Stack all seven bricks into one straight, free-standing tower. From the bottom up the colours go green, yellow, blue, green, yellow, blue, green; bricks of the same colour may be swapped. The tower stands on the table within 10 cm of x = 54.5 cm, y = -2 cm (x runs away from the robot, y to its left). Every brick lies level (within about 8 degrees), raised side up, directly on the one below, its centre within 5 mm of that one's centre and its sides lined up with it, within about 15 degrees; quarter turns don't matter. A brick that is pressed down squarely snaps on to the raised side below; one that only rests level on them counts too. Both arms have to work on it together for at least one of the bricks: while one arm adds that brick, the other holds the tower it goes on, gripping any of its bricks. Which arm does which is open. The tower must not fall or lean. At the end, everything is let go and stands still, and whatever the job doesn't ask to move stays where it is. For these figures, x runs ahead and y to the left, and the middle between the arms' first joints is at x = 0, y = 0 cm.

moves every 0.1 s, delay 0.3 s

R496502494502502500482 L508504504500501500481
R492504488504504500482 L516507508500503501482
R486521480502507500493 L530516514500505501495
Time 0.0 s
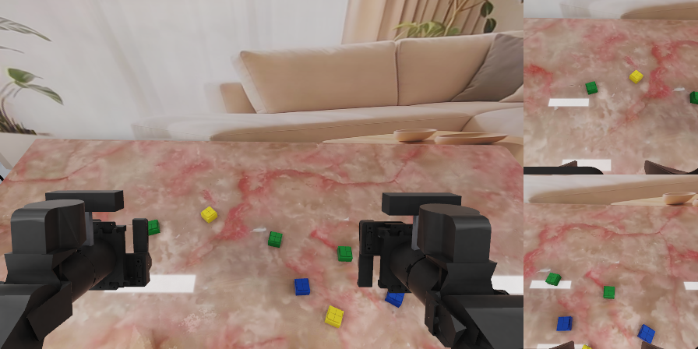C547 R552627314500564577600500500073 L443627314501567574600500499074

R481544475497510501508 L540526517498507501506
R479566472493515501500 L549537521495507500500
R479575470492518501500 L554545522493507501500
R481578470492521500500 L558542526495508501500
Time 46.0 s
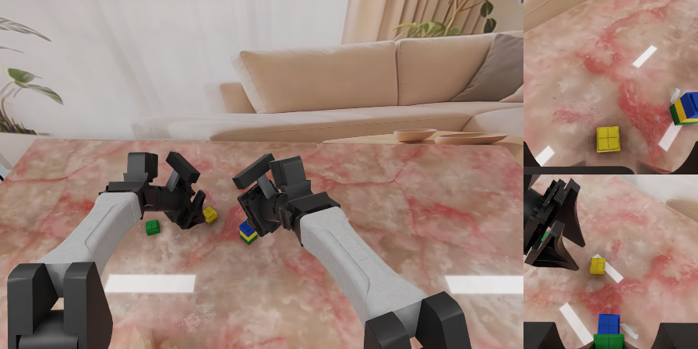C547 R495655354444565552568500573028 L460667368558566549566498425056

R500506500 L499497501
R500506500 L500497501
R500506500 L499497501
R500506500 L499497501
R500505500 L499497501
R500504500 L500497501
R500502500 L500497501
L499497501
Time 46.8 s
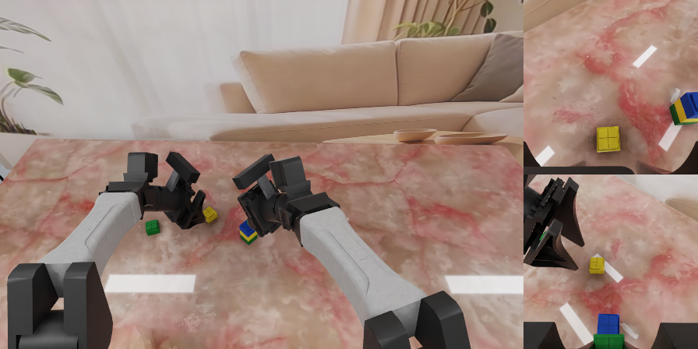C547 R495656354444565552569501573028 L460667368558566549566498425056

L499497501
R494493506502500501490 L505492512503498501500
R488485513503501501490 L510486522505496501500
R485485516503502501490 L514495528505494501500
R484483518504502502490 L518510530503494501500
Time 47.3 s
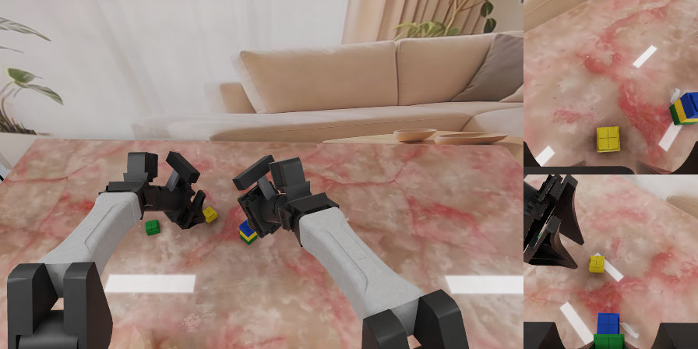C547 R495656354445565552569501573028 L460667368558565549566498425056

R488489515504502502490 L516540513495495501500
R492498513504502502490 L509565500490496501500
R496506509502502501490 L502566495489497501494
R498511503500501500490 L499558492489498502494
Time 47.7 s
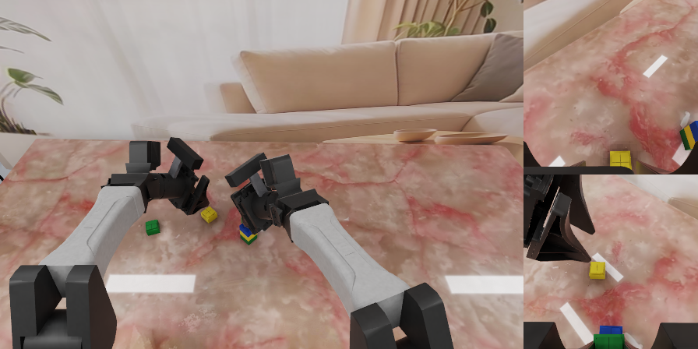C547 R491657356445566552569501572028 L462659375556560557569505427056

R500512500 L500545494491498502500
R500513499 L500535497493498502500
R500509499 L500533497494499502500
R500504499 L500533497494499502500
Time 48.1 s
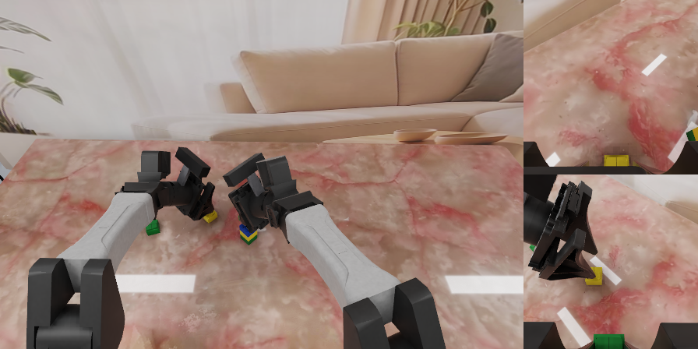C547 R490659359445564554570500571028 L464667376555562556570502428048

L500533497494499502500
L500533497494499502500
L500533496494499502500
L500533496494499502500
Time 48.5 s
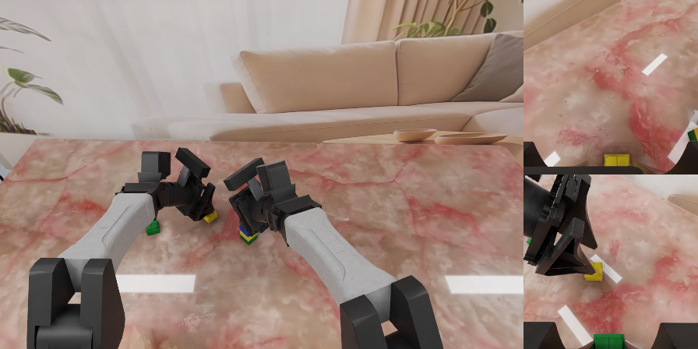C547 R490662358446565553570501571028 L464668376555562556570502429050

L501531495494499501500
L501527496494500501500
L501524497495500501500
L501523497495500501500
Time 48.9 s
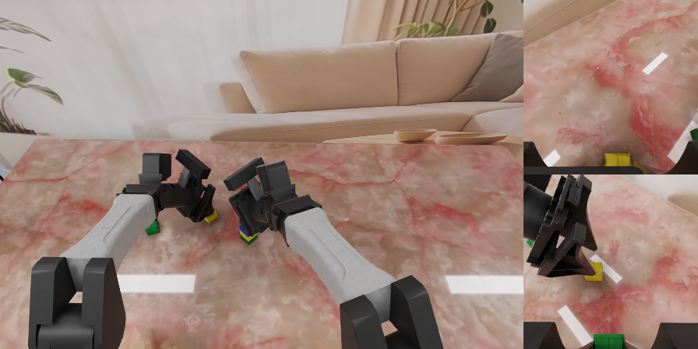C547 R490662358446565553570501571028 L464670376554562556571502429050

L501521498495500501500
L501521498496500501500
L501520498496500501500
L501519499496500501500
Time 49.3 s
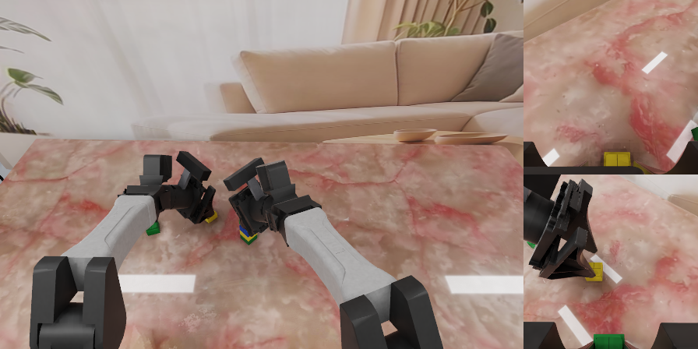C547 R490662358445565553570501571028 L464671376554563555571501429050

L501519499497500501500
L501518499497500501500
L501519499496500501500
L501519499496500501500
L501519499497500501500
L501518499497500501500
L501518499496500501500
L501518499496500501500
L501518499497500501500
L501518500497500501500
L501518499497500501500
L501518499497500501500
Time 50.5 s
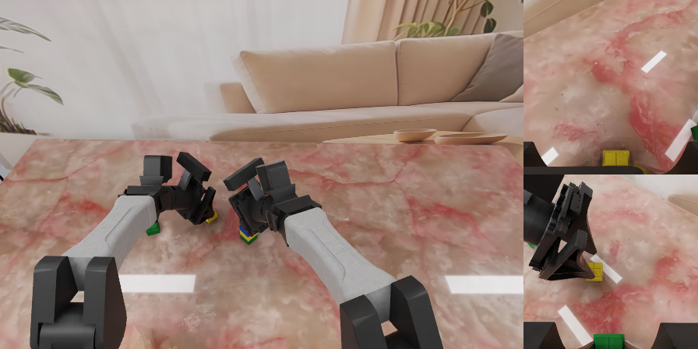C547 R490662358445565553570501571028 L464672375554564555571501429050

R500499501 L501518499497500501500
R500504501 L501518499497500501500
R500508501499500499490 L501518499497500501500
R501516497496500498490 L501517499497500501500
R503524494494500497490 L501512500
R505538487490500495490 L502504501
R508550481486500494490 L502498501
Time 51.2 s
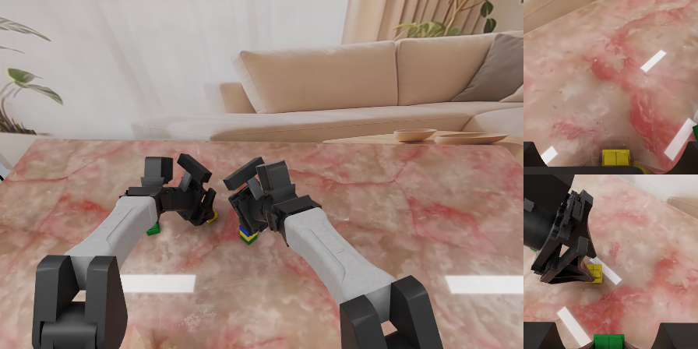C547 R490662359445564554570500571028 L464674375554564554571500429050

R510559476483500493490 L502497501
R511564473482500493490 L502497501
R510563473482500493490 L502497501
R510562474483500493490 L502497501
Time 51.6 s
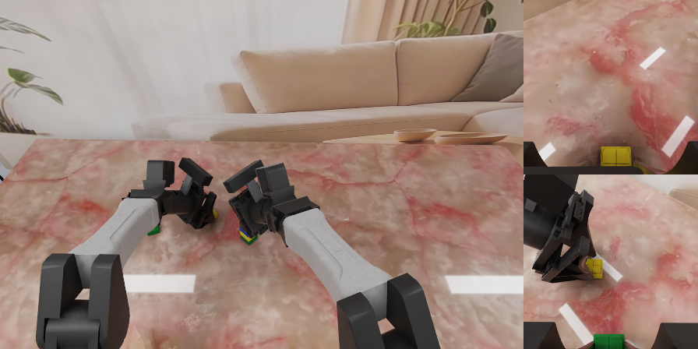C547 R490664358446566553570501571028 L464677375554566553571499429050

R504529489493500497490 L502497501
R499496504502500500490 L502497501
R500499502 L502497502
L501497502
L500497502
L500497502
L499497502
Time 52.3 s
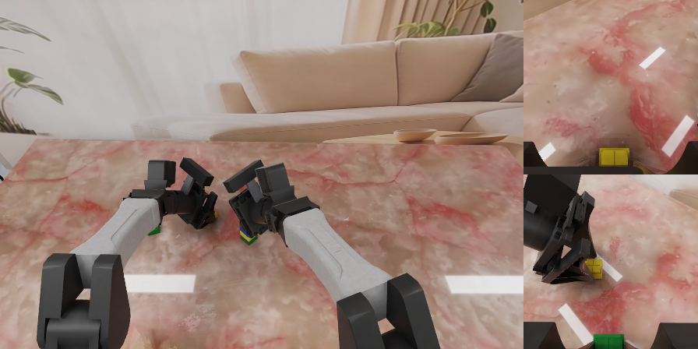C547 R490664358446566553570501571028 L464677375554566553571499429050

L499497502
L500497502
L499497502
L499497502
L500497502
L500497502
L500497502
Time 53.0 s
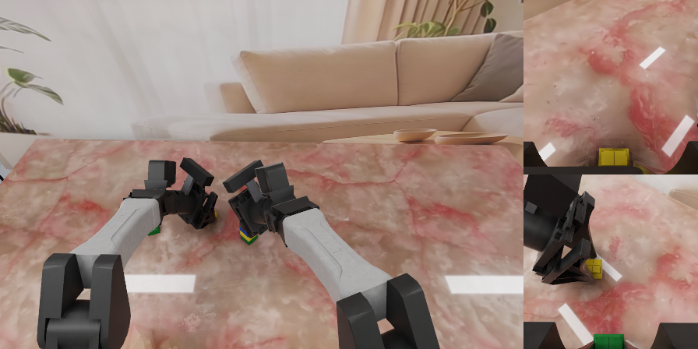C547 R490664358446566553571501571028 L464677375554566553571499429050

L500497502
R500500500500500500522 L500497502501500500468
R500500500500500500522 L499497502501500500468
R500500500500500500517 L499497501500500500483
R499497500 L500497501500500500491
